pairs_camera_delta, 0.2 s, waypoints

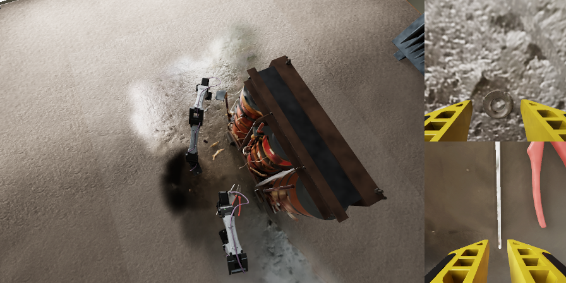R 74 430 1232, -2 22 98, 83 55 -11, 19. L -56 -380 1556, 5 -3 100, 99 15 -5, 51. Camera 1395, 1 -29 -96

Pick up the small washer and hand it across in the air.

R: position x=-1 y=-8 z=-8 rotation rx=+2.0 ry=-0.4 rz=+0.1 | L: position x=+1 y=+0 z=+4 rotation rx=+0.2 ry=-0.1 rz=+1.1 grip=+1
